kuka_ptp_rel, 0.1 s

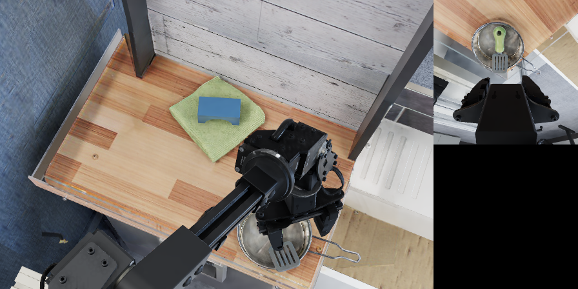R joints -14 7 26 -14 68 -50, 240 -101 106, -26 -22 -94, 68 -74 -2, 49. Camera 65 -77 770, 32 16 -93, 44 -90 0

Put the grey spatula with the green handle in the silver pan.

END
